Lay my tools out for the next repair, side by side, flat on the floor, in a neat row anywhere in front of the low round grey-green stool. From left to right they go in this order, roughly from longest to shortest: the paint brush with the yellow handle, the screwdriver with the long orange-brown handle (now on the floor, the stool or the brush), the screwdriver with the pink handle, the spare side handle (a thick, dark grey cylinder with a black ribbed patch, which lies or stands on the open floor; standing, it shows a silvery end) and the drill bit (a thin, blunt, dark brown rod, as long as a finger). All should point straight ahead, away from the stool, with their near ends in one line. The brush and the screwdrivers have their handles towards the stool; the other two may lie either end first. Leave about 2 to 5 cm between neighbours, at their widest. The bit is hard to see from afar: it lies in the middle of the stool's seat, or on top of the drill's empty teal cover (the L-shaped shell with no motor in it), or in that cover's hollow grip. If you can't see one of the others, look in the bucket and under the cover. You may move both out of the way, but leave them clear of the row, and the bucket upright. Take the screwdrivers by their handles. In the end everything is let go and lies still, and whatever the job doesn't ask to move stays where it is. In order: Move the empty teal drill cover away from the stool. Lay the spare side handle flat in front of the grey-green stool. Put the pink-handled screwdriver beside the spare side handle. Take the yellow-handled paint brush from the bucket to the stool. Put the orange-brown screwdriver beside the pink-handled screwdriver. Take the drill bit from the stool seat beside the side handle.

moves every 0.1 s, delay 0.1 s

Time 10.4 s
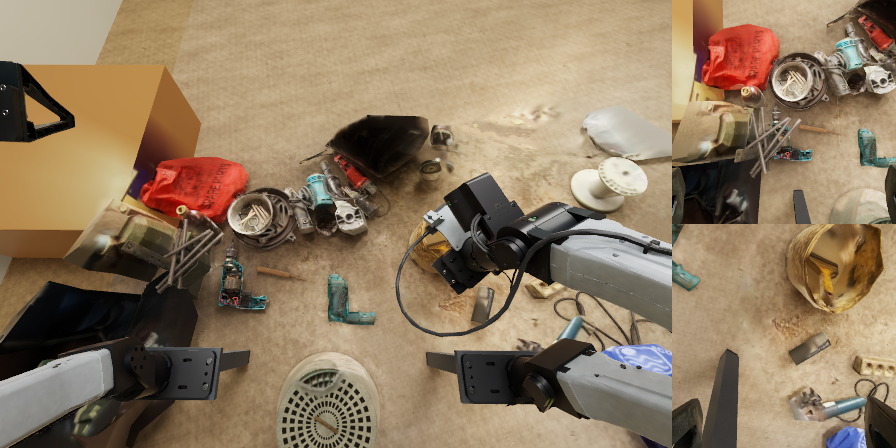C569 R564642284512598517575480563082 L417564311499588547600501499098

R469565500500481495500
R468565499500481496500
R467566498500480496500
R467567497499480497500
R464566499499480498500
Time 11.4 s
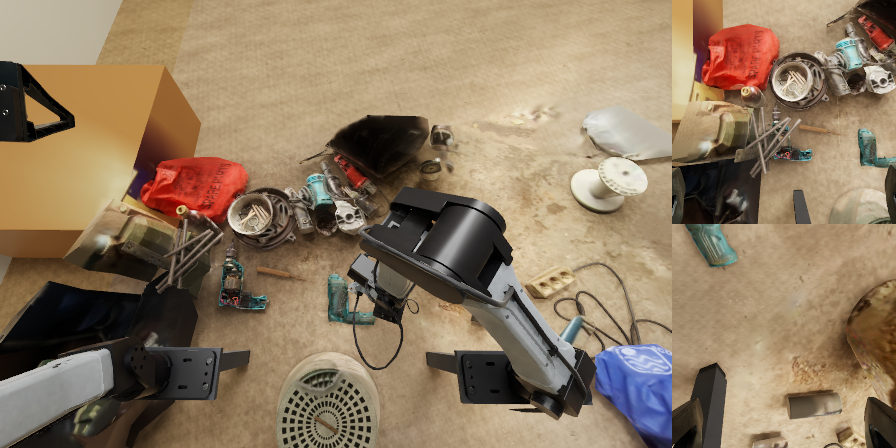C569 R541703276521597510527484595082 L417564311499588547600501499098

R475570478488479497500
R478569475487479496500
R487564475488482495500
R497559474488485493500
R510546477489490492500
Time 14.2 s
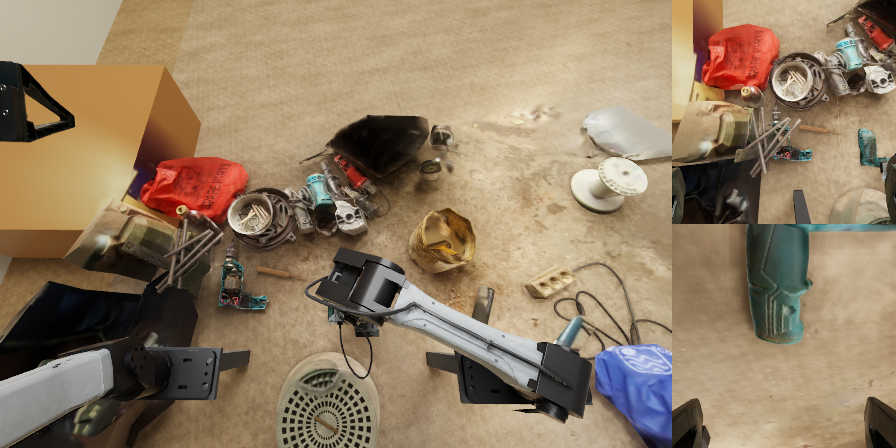C569 R532740268524597501498500600082 L417564311499588547600501499098

R504523496
R504528494
R504530494
R504530494499502498500
R505529495499503498500
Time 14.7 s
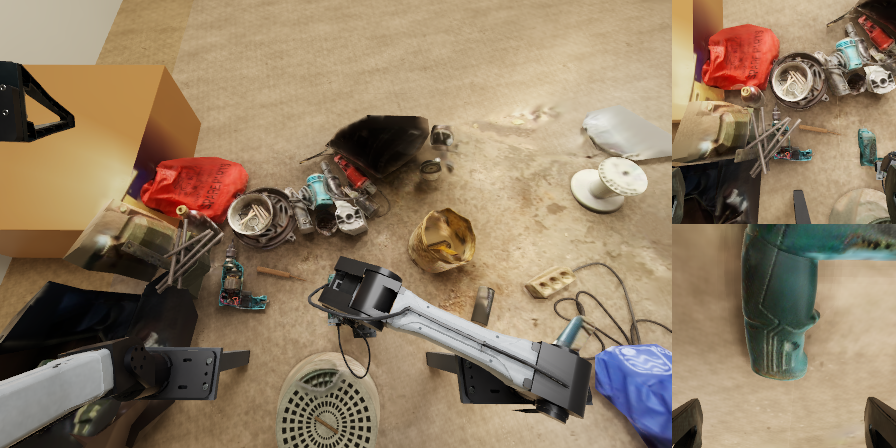C569 R530750267523597502497499600082 L417564311499588547600501499098

R506529495499504498500
R505524495499503498500
R503520497499503498500
R503513498499503498500
R502508499500503499500
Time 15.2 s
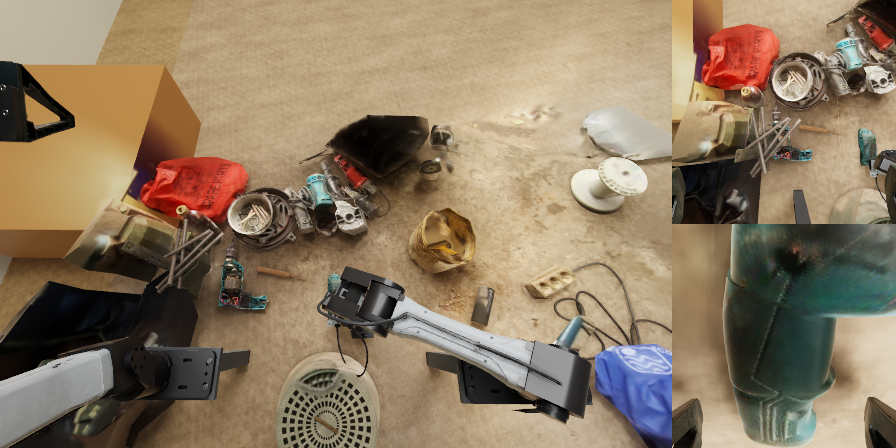C569 R529761267522597502497499600082 L417564311499588547600501499098

R505504497500503498500
R506502497499503498500
R506502497499502498500
R506502497
R506502497
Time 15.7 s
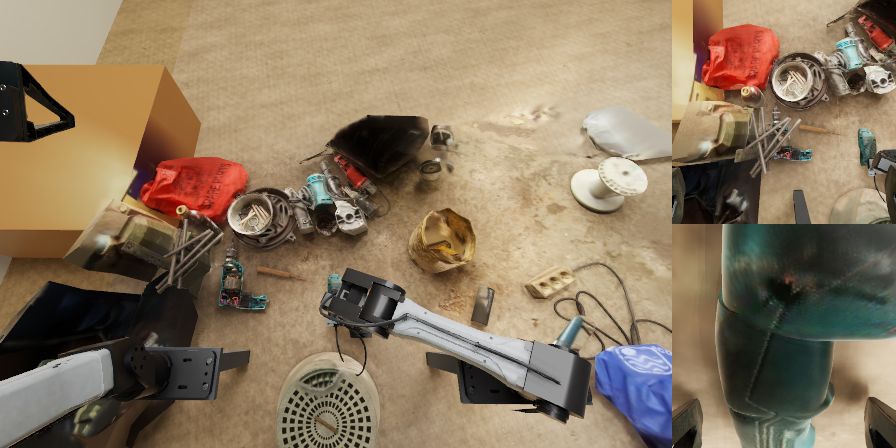C569 R529762267522597502498499600082 L417564311499588547600501499098

R506502497
R505501498
R503500499
hold
hold
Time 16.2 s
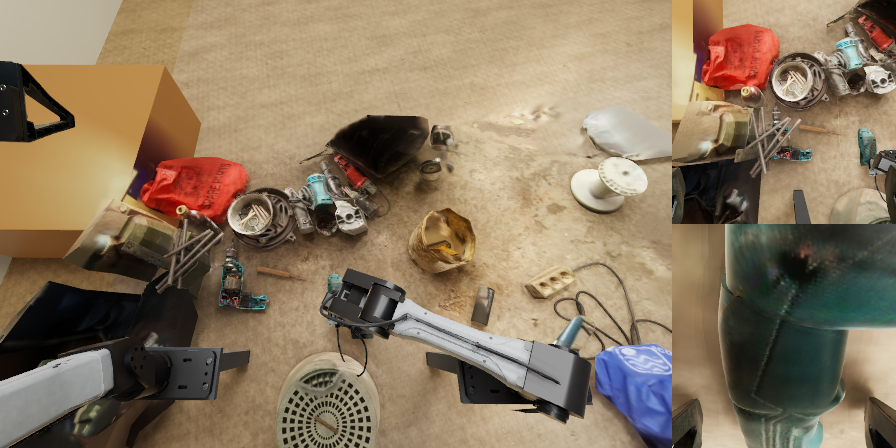C569 R530762267524597501499500600082 L417564311499588547600501499098

hold
R500500501500501500460
R500500501500500500460
R500500500500500500467
R499500500500500500486
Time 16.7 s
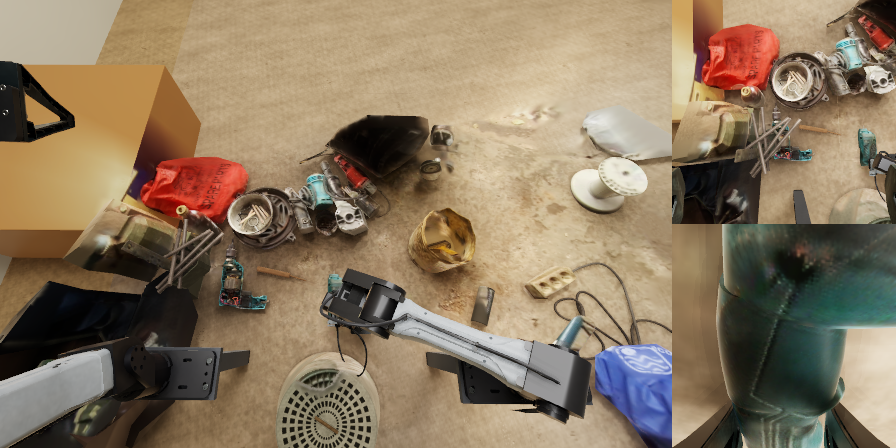C569 R530762267524597501500500600042 L417564311499588547600501499098

R496498502501500501488
R493497504501500501488
R486493507502500503488
R479490511502500504490
R478487511502500504490
R477483511503500505490
R478476511502500504490
R477471512503500505490
R474468513503500506490
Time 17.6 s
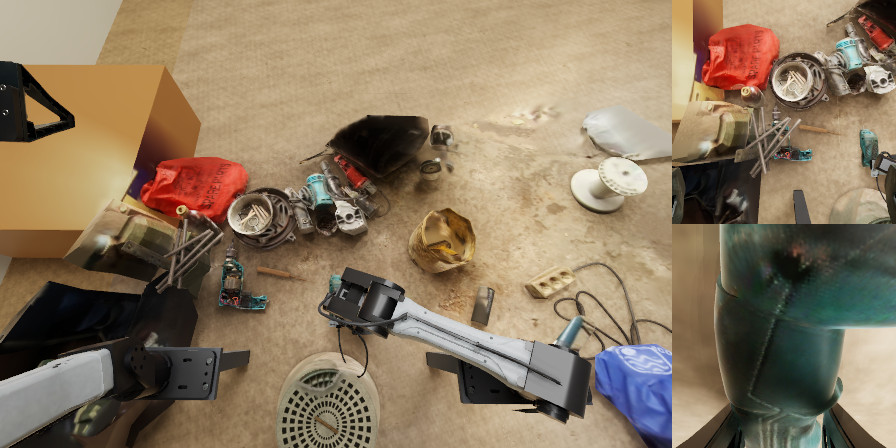C569 R532760266526597499500501600041 L417564311499588547600501499098

R475467513504500507490
R483474509503500506490
R492482504503500504490
R491489505503500504490
R486492508503500505490
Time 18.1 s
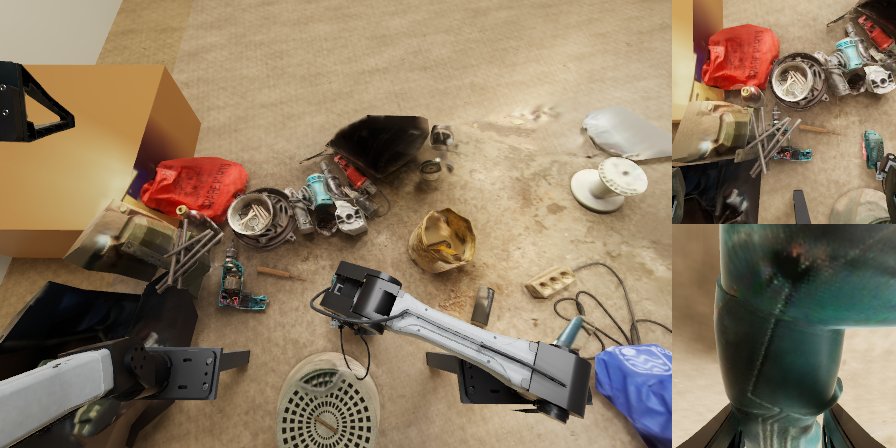C569 R534752264528596498500502600041 L417564311499588547600501499098

R479493511504500506490
R476493513504500507490
R475493513504500507490
R475493513504500507490
R478493512504500506490
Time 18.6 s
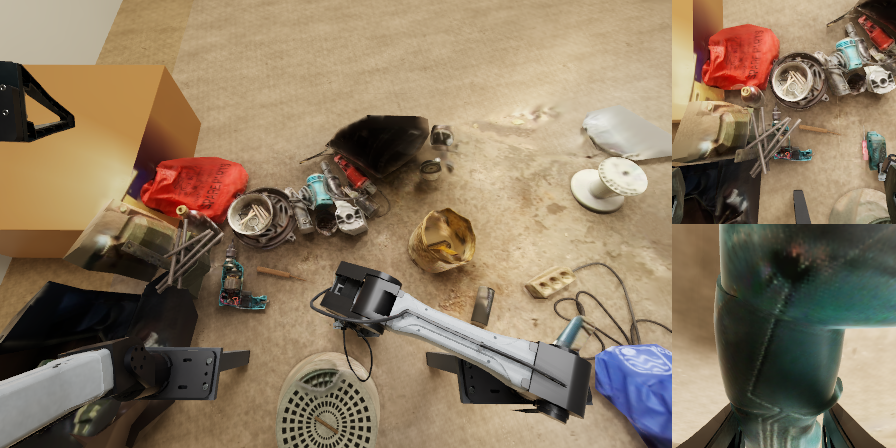C569 R535751264529596498500502600041 L417564311499588547600501499098

R483495509503500505490
R492497505
R501500500
R505501498
R505501498
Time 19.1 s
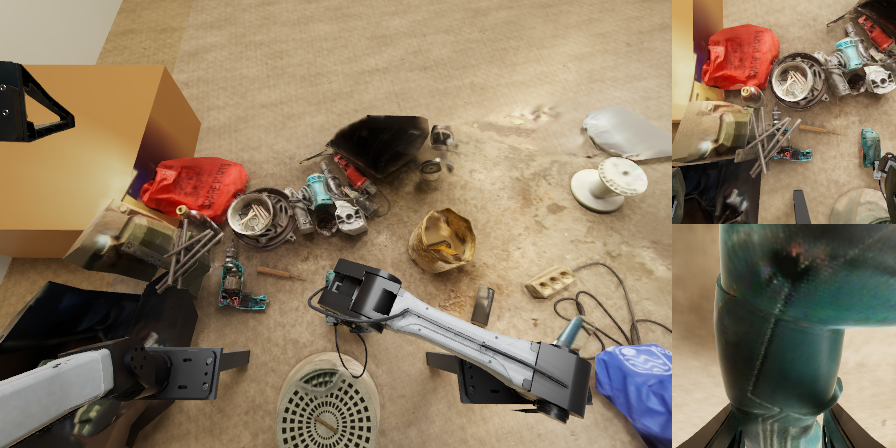C569 R529750267523597501500499600041 L417564311499588547600501499098

R504501499
R502501500
R502501499
R502501499
R502501499
R502501499
R502501499
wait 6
R509489500500505500490
R516478501500510501490
R527459503501518502490
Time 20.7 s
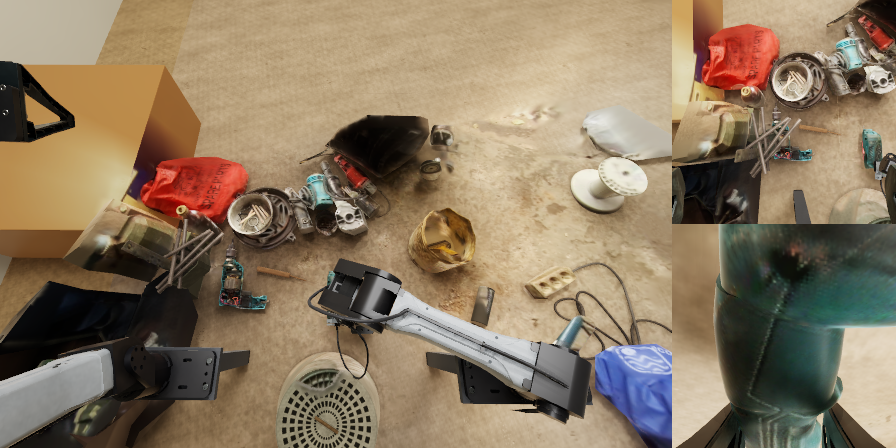C569 R532749266524597500501500600041 L417564311499588547600501499098

R526445510503525505490
R521438516505530508490
R517438518506533510490
R522441516506536510490
R531444511505538509490
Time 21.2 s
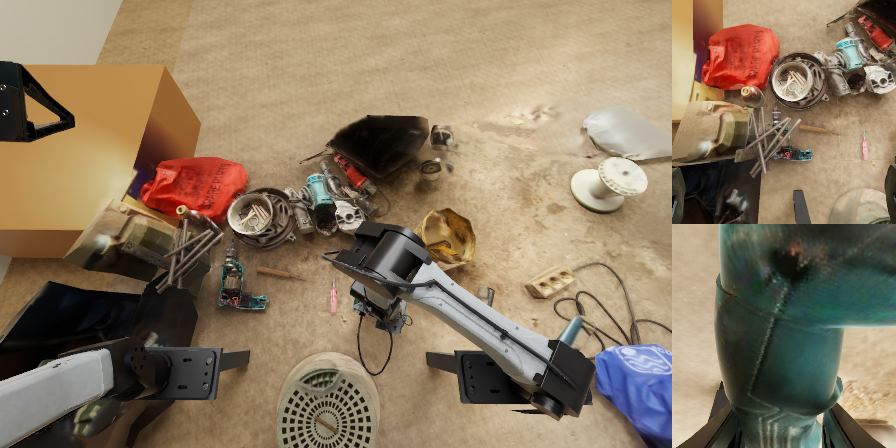C569 R551723265524597491539499592041 L417564311499588547600501499098

R541450505504542507490
R546455503503545505490
R550466500503548504490
R553474499503550503490
R546491498502544501490
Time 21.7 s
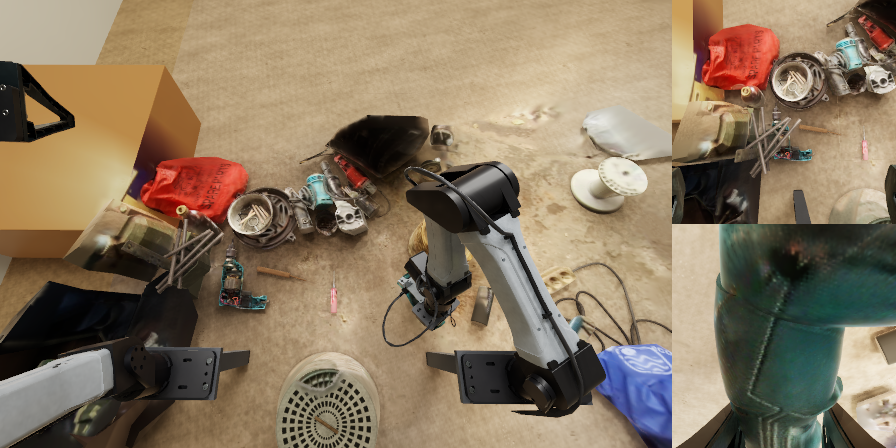C569 R571707261514597481583499556041 L417564311499588547600501499098

R539503498501537500490
R522520502502522500490
R513533498501511500490
R505542497500503500490
R502544499
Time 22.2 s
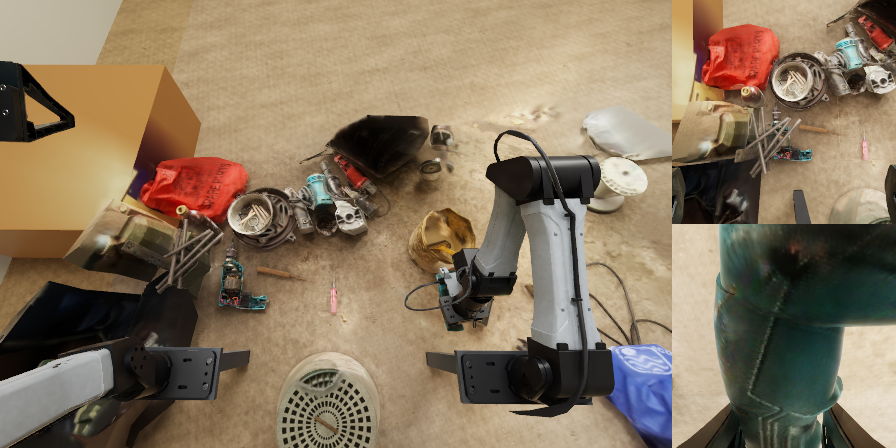C569 R582713260505597476599499516041 L417564311499588547600501499098

R501545502
R501545501
R501544498
R501544497
R501544496
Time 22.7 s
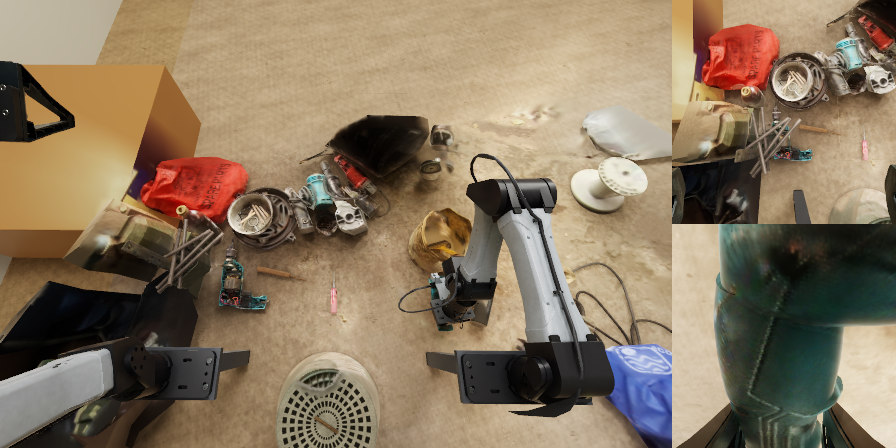C569 R582731261505597478599499516041 L417564311499588547600501499098

R501544495
R501543493
R501543490
R501540487496500500490
R501536484495500500490
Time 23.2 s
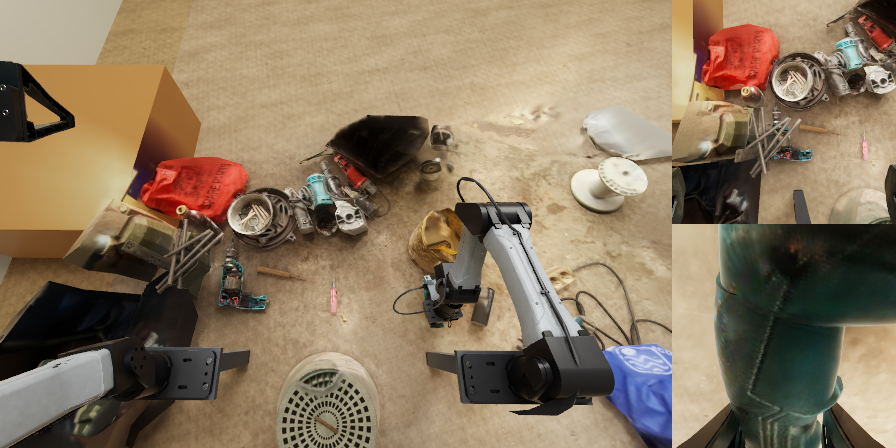C569 R582750264505598482599498516041 L417564311499588547600501499098

R501528482494500500490
R501522482494500500490
R501515483494500500490
R501510483495500500490
R501505483495500500490
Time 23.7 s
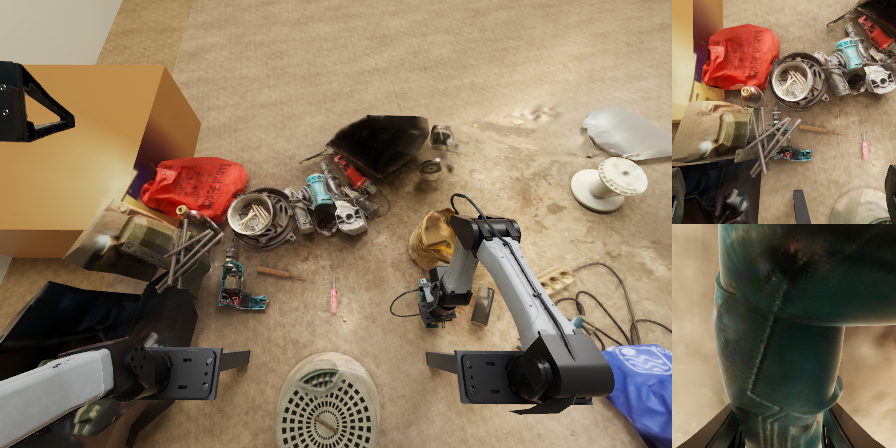C569 R582761264505598482599498516041 L417564311499588547600501499098

R501502483495500500490
R501501484495500500490
R501501485495500500490
R501501485495500500490
R500500486496500500490
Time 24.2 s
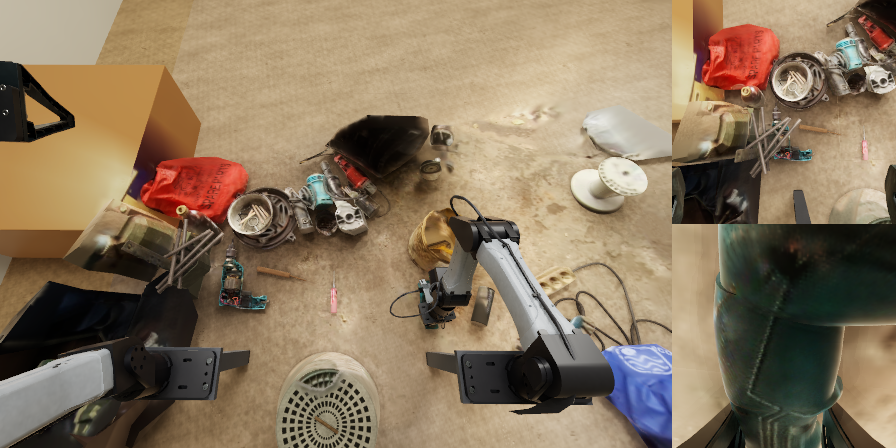C569 R582762263505598481599499516041 L417564311499588547600501499098

R500499490497500500490
R500499495
hold
hold
hold
R500499502500500500540
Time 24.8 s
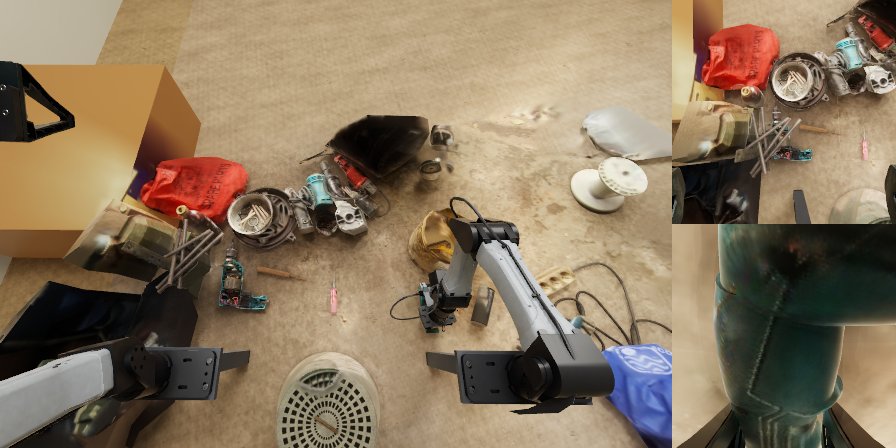C569 R582762260505597478599499516041 L417564311499588547600501499098

R500498505501500500540
R500497509502500500528
R500496512502500500505
R500492512
R500489513
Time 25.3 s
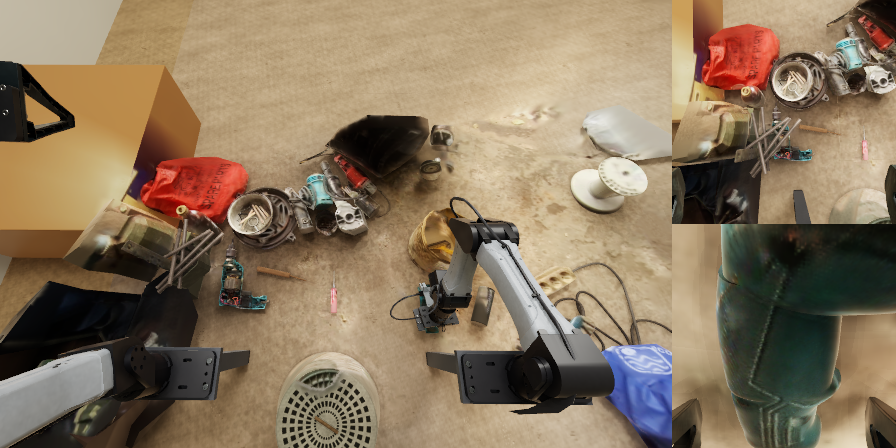C569 R582762260505597477599499516083 L417564311499588547600501499098

R500479514
R500472518504500500500
R502460521506500500500
R504454525508501500500
R514447530510505499492
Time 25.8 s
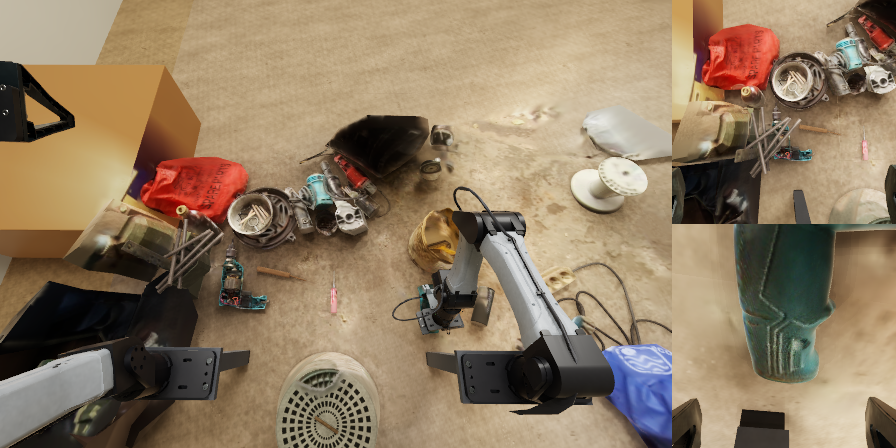C569 R582748256504596472599500515083 L417564311499588547600501499098

R524444535512507499492
R540445541514512497500
R552447544515514496500
R565461544515516495500
R572472541515517494500
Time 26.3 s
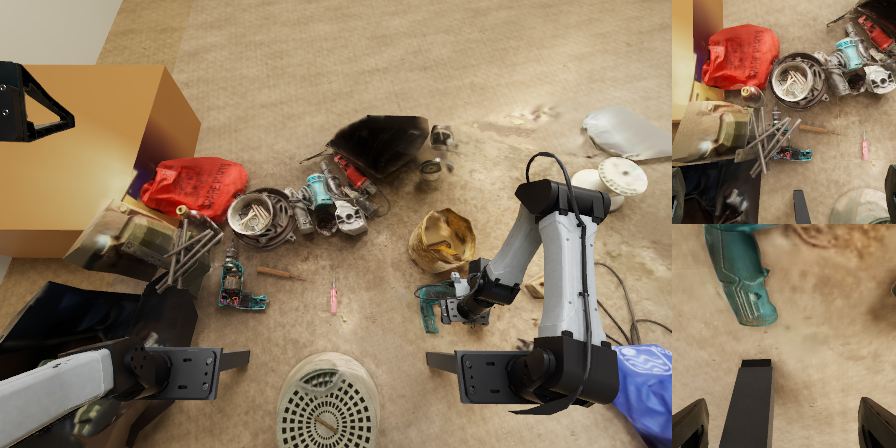C569 R595727264498598481599500489076 L417564311499588547600501499098

R576493535513517494500
R574508529511516496500
R562525525509512498500
R549535520507509499500
R519537507503504502500
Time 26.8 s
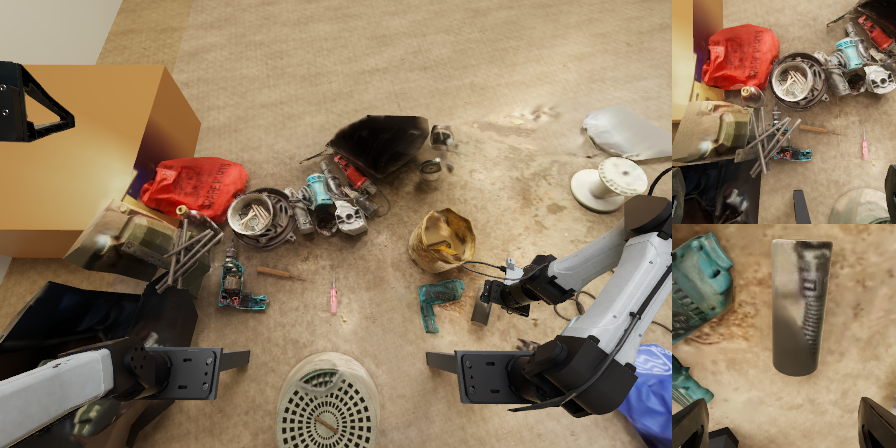C569 R622730275503600495593496463076 L417564311499588547600501499098

R499534499501500504500
R492520498500498504500
R496510503502498503500
R503502509503498500500
R505501511504498499500
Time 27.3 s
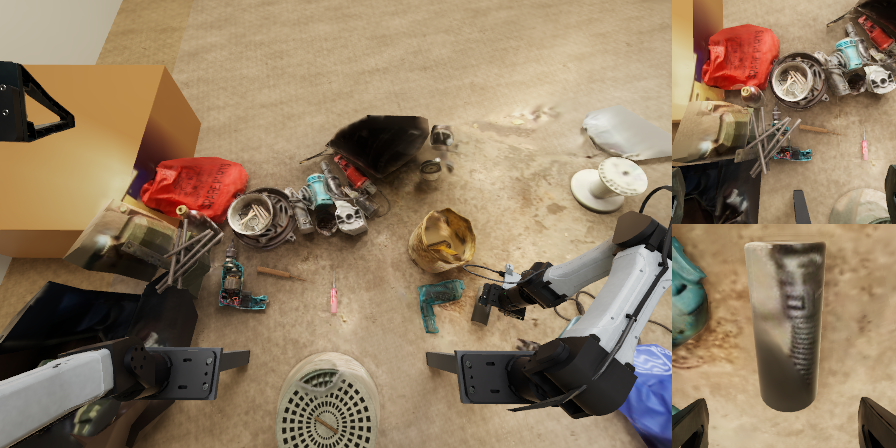C569 R623739273499600494592498460076 L417564311499588547600501499098

R504501509503498499500
R504500509503498499500
R504500509503498499500
R503500507
R503500505
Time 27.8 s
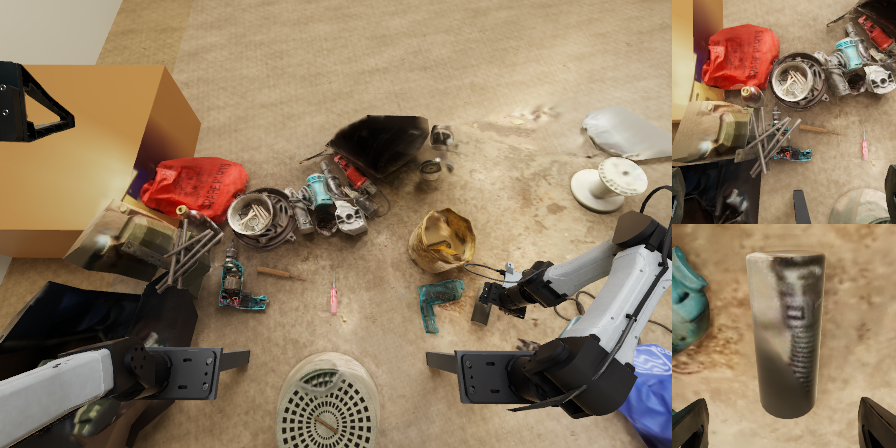C569 R623740274499600495592499461076 L417564311499588547600501499098

R503500504
R502500502
R502500502
R502500502
R502500502
R501500501
hold
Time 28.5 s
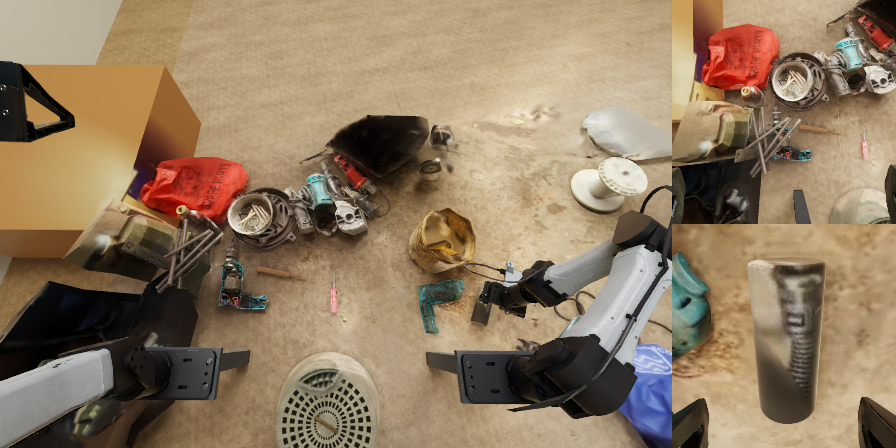C569 R624740275499600496592499461076 L417564311499588547600501499098

hold
hold
hold
hold
R496506496
R494512492499500502500
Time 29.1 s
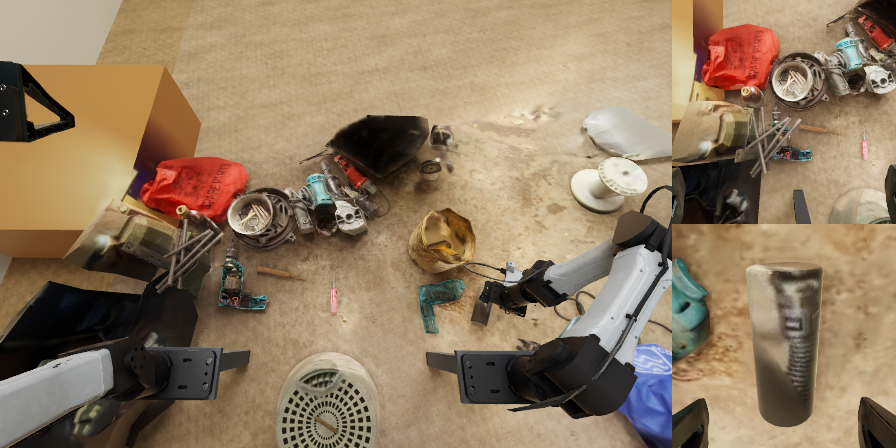C569 R624740275500600497592499461076 L417564311499588547600501499098

R494521491
R495526491
R497528493
R498528494
R499528495
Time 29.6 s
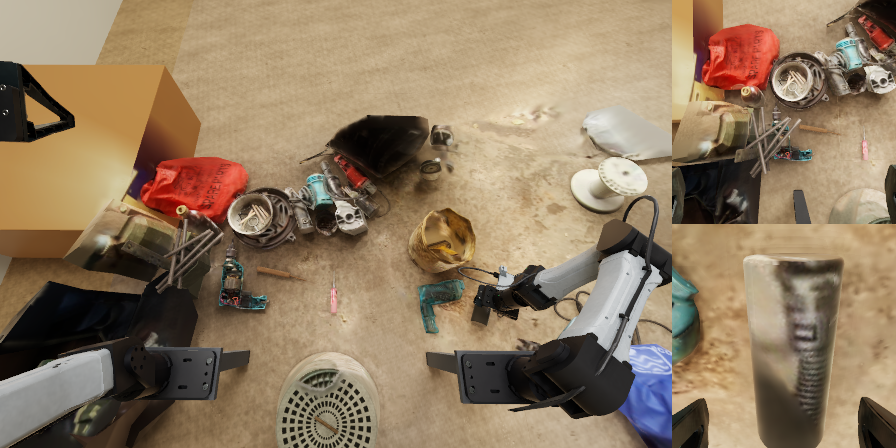C569 R623749273500600497592499462076 L417564311499588547600501499098

R498527495
R498522496
R498518496498500502500
R497512495498501502500
R496509494498501503500
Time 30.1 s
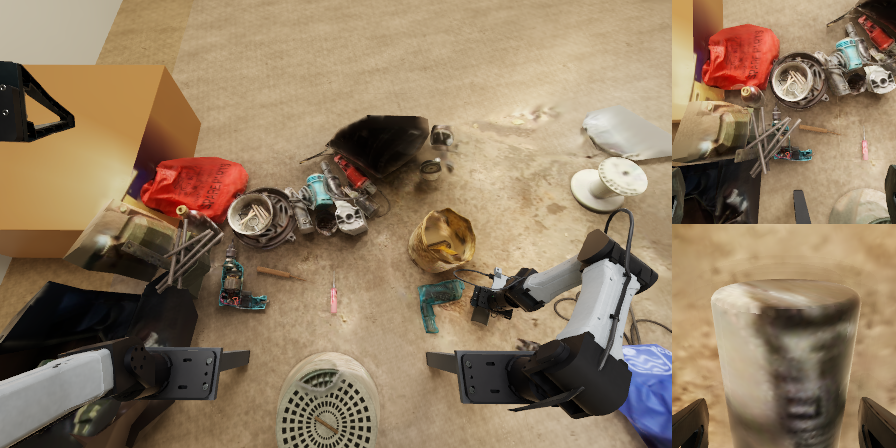C569 R625758275502600499592498462076 L417564311499588547600501499098

R495505492497501503500
R494503492497500503500
R494502492497501503500
R494502491497501503500
R494502491497501503500
R494502492497501503500
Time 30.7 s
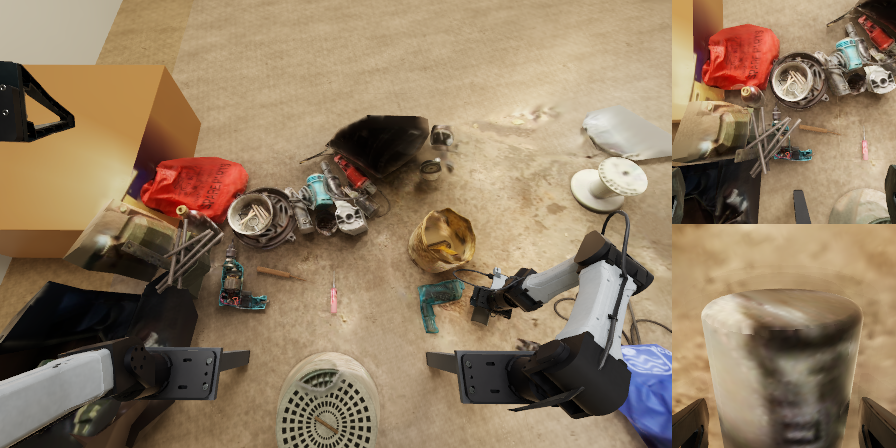C569 R625760275502600499593498462076 L417564311499588547600501499098

R495501492497501503500
R497501494
R498500497
hold
hold
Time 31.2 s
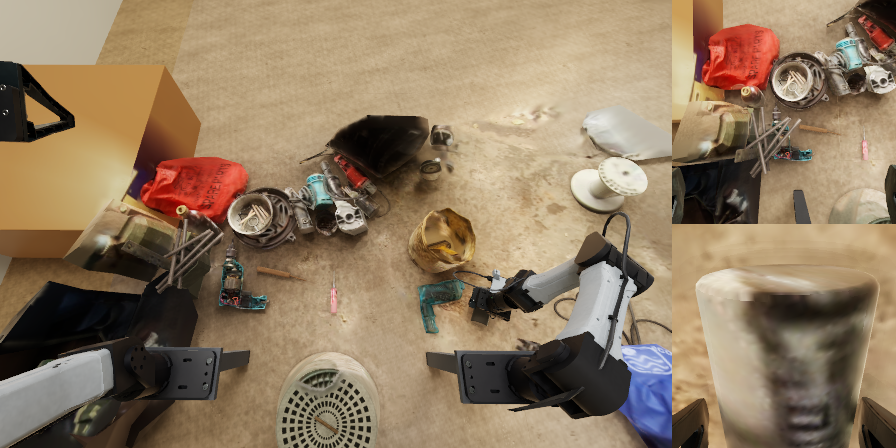C569 R624760273499600497592499461076 L417564311499588547600501499098

hold
hold
R501500501500500500463
R501500501501500500463
R503498503501500499481
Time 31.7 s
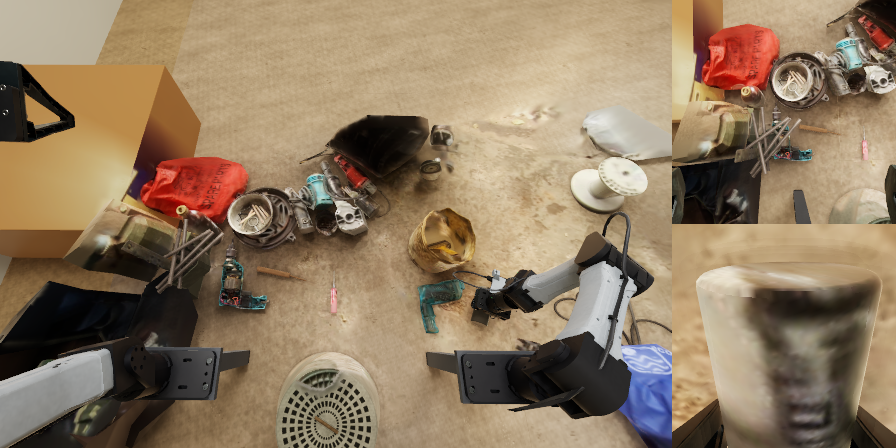C569 R624760273499600496592499461051 L417564311499588547600501499098

R505497506502499499488
R511494511502500498488
R516491515503500497488
R517486516504500497490
R518482516504500496490
R518472516504499496490
R519463516504500496490
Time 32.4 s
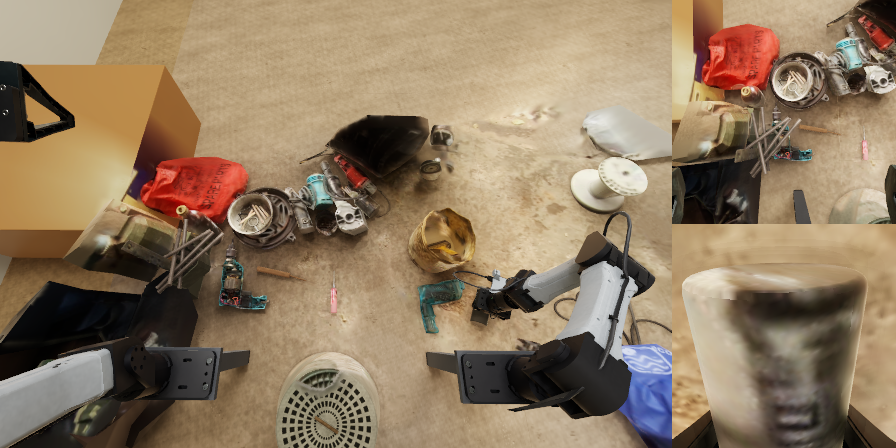C569 R623759273499600496592499461051 L417564311499588547600501499098

R519459507505499495490
R520459498506499494490
R506467488505498494490
R490477484505495495490
R465487496505491495490
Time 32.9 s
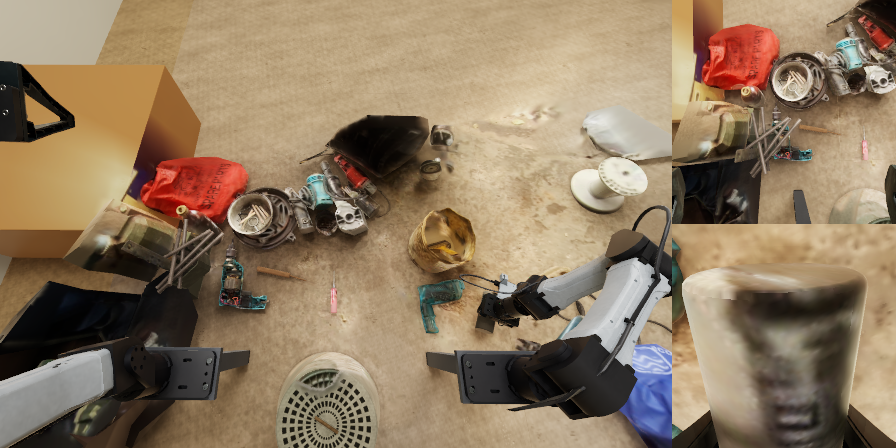C569 R620747265497600494592501460051 L417564311499588547600501499098

R448493508505489495490
R434498518505488495490
R425501516504491496490
R424499515504496497490
R426497519505500498490
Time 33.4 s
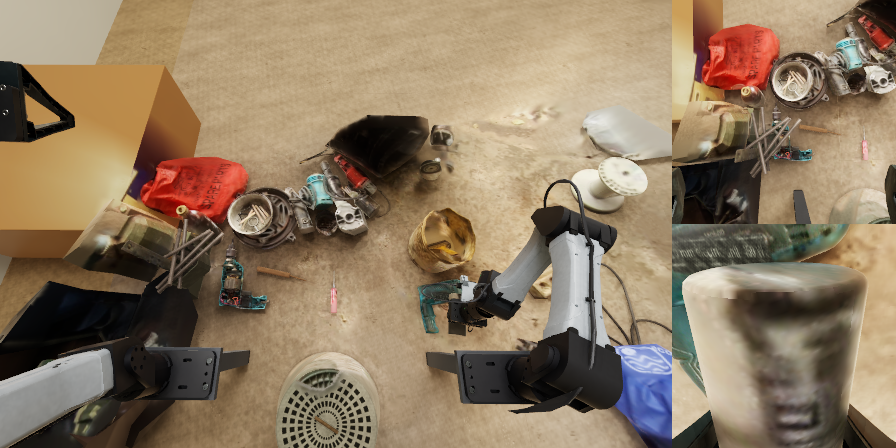C569 R590746264499600492599500488051 L417564311499588547600501499098

R426496523506503498490
R424496524506506499490
R422497526505506501490
R420496531505507501490
R426499531504507502490
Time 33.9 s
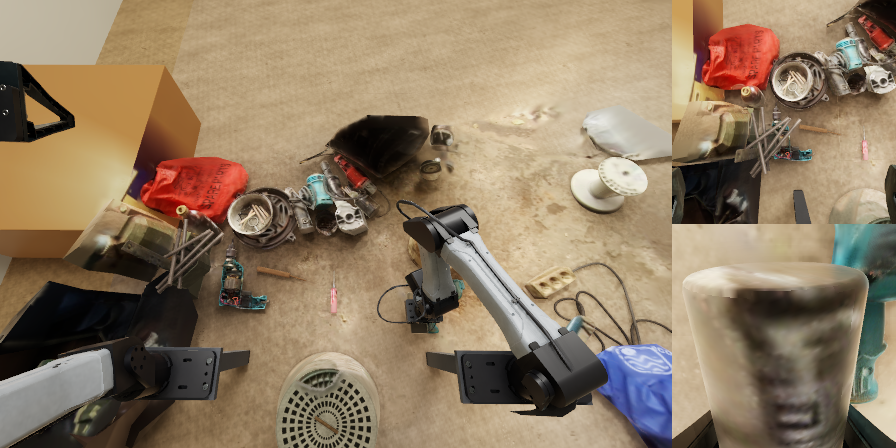C569 R563747267503600495600497502051 L417564311499588547600501499098

R434503526502506501490
R457513516500506500490
R478520507498506498490
R496523498497505497490
R508525488496504496490
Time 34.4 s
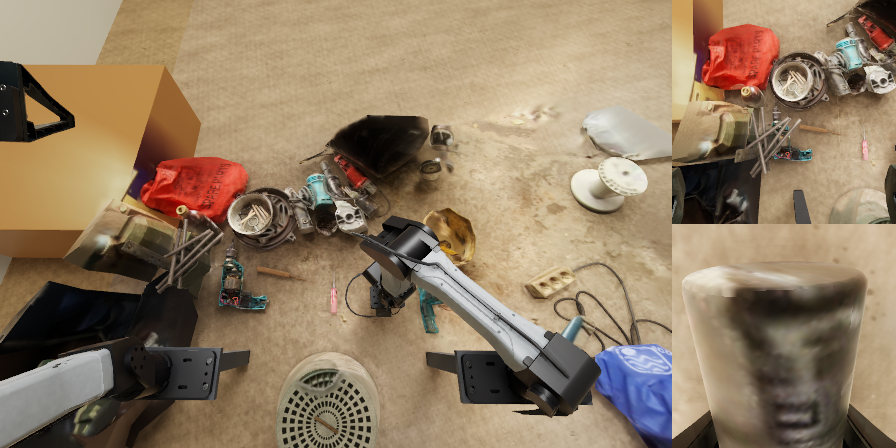C569 R539754279497600502600503500051 L417564311499588547600501499098

R512518485496503495490
R507511490497502497490
R500504499
R495500504
R495499504
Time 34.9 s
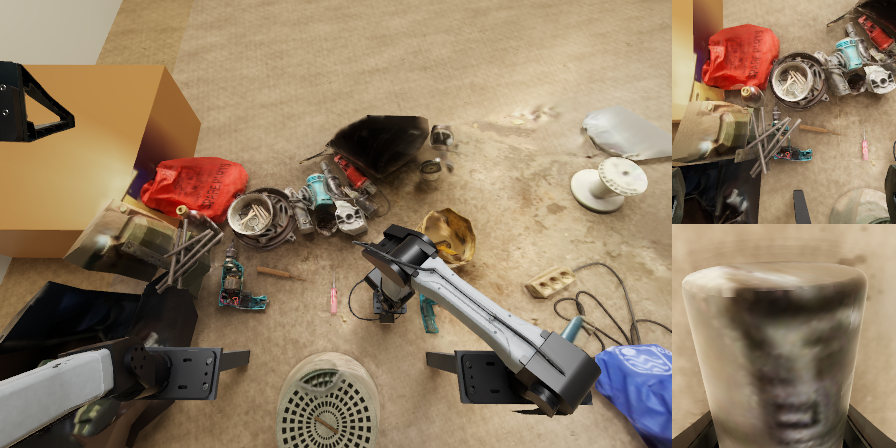C569 R543759274502600497600498499051 L417564311499588547600501499098

R497498501
R498498501
R498498501
R498498501
R498498501
R497499502
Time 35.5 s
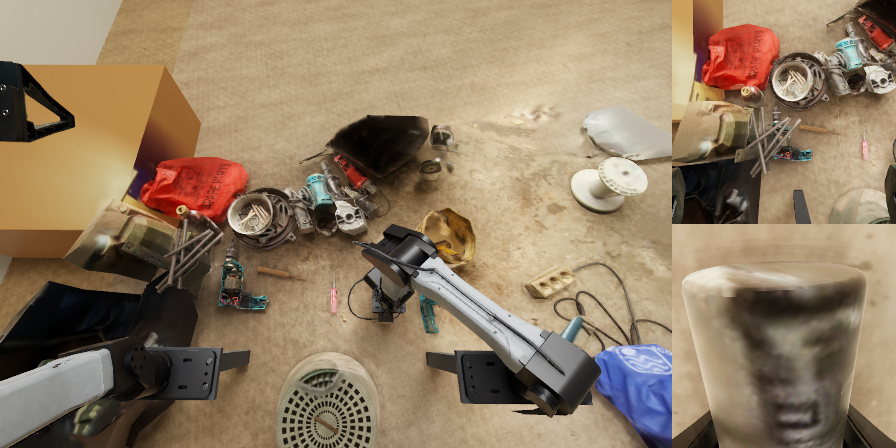C569 R543759274501600497600498498051 L417564311499588547600501499098

R497499503
R498499503
R499499502
R498499502
R498499503
R498499502
R498499502
R498499502
R498499502
R499499502
R498499502
R498499502
R498499502
R498499502
R498499502
R498499502
R496497505501500501540
R493496509502500501540
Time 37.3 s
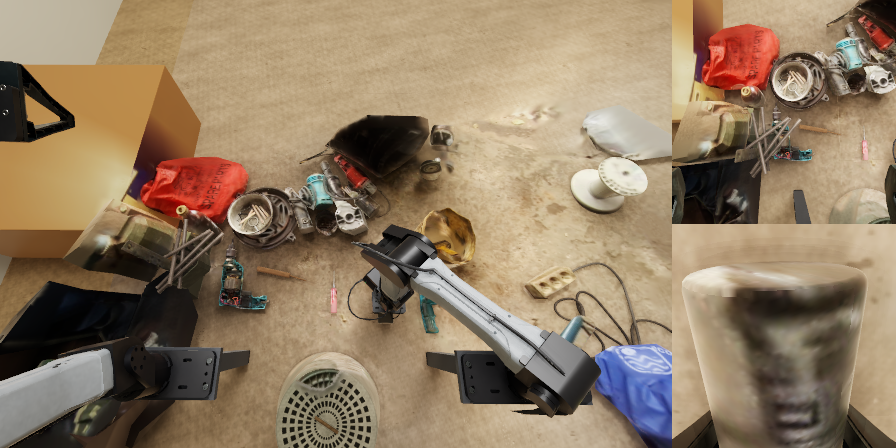C569 R543759274502600497600498498058 L417564311499588547600501499098

R490494511503500502529
R491494510502500502505
R495494505
R500492500
R504486496
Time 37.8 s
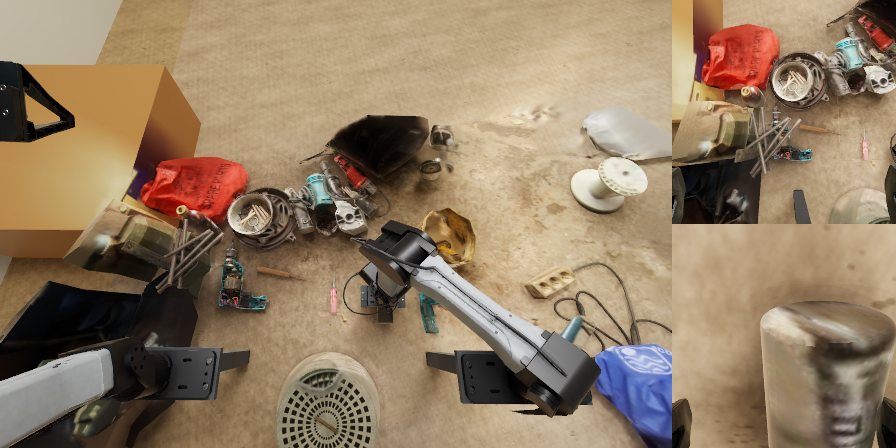C569 R538756279499600501600501498093 L417564311499588547600501499098

R505480495
R504471496
R502465499
R495462500
R488464501502500503500
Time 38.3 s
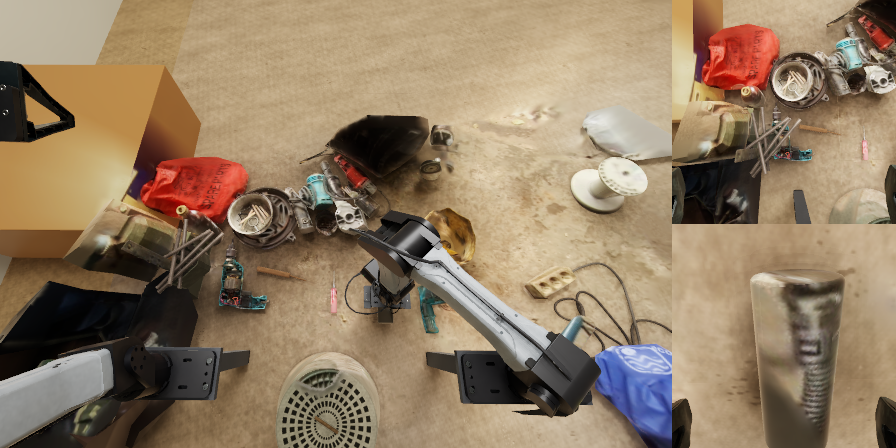C569 R540743277502600497600498498093 L417564311499588547600501499098

R471475501502499505483
R458486500502499506483
R446498496500500506491
R439505493498501506500
R435508495497502506500
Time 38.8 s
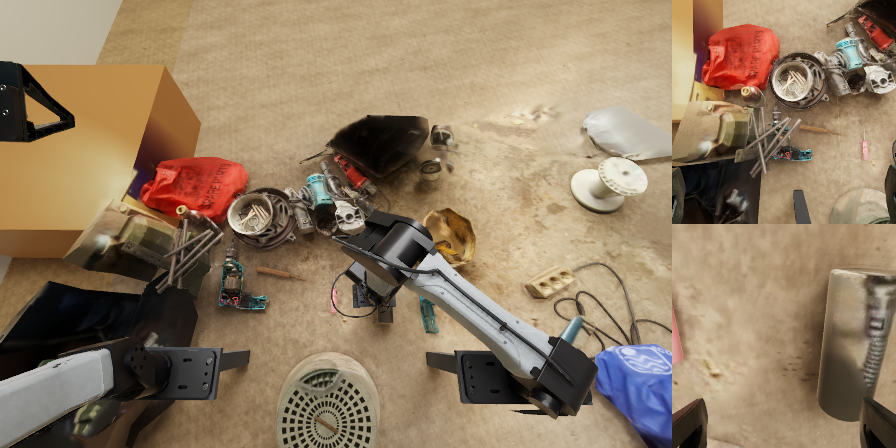C569 R525736277496600500600504502077 L417564311499588547600501499098

R439509493497503505500
R459519489496504502500
R479531484495504499500
R504541482494503496500
R522545481493503493500
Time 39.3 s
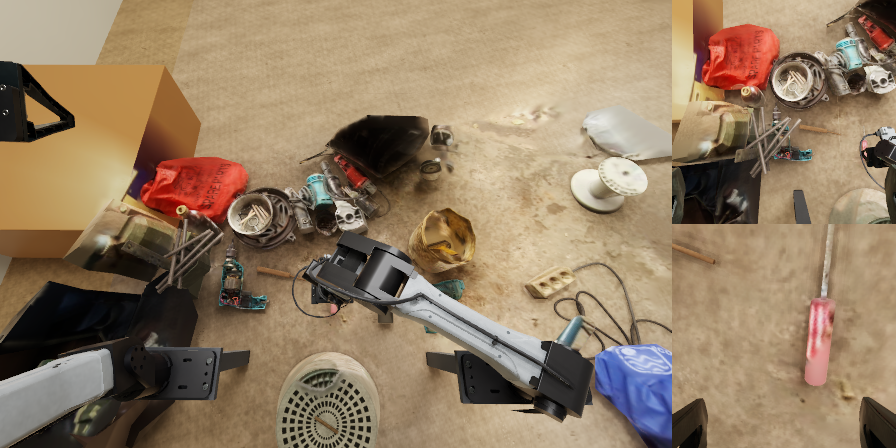C569 R494738280482598503598518503077 L417564311499588547600501499098

R527535483494502493500
R522525487496501495500
R517517490497501497500
R514515492498501498500
R514515492
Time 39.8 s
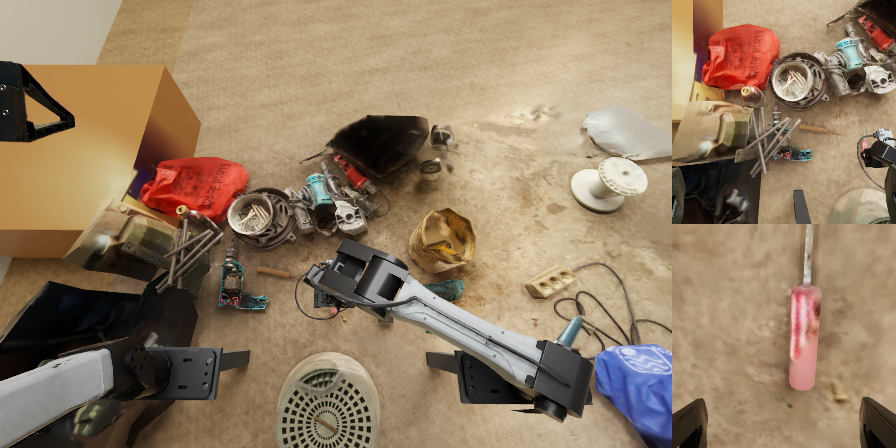C569 R497743278486599500599514501077 L417564311499588547600501499098

R514515492498501498500
R513513492
R509509495
R502503499
R497499502
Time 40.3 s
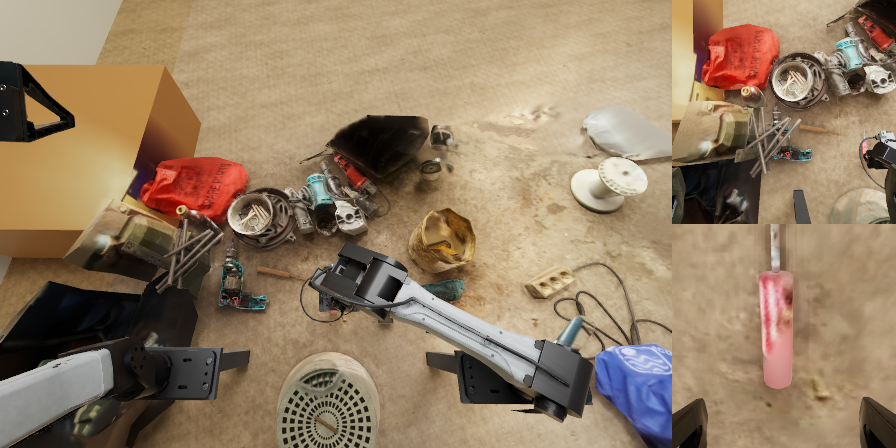C569 R502747275489599498599511500077 L417564311499588547600501499098

R496499503
R496499503
R497499503
R498499502
R498499501
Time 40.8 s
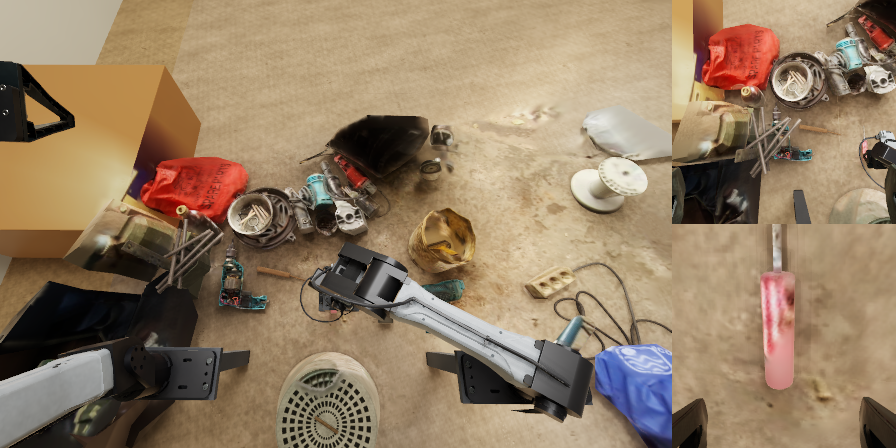C569 R501747275489599498599511500077 L417564311499588547600501499098

hold
hold
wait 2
R503507496499500499500
R504514493
R502523491
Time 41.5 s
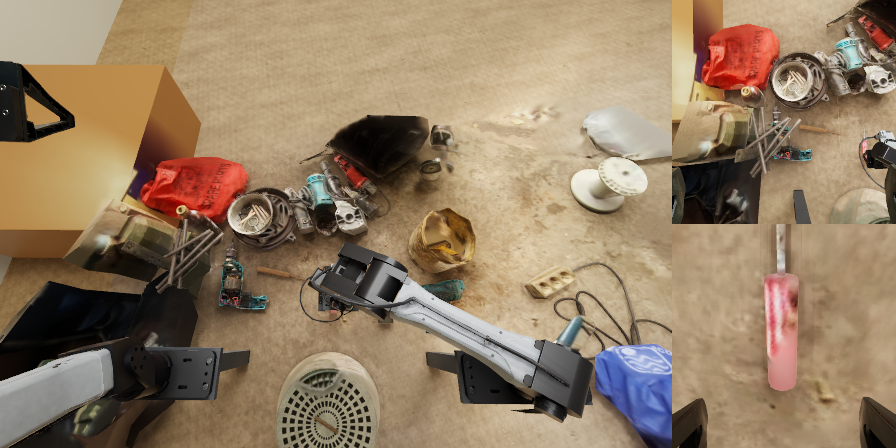C569 R501747275488599498599512500077 L417564311499588547600501499098

R501528489
R500530488
R501529489499500497500
R502524493499500496500
R503520495498500496500
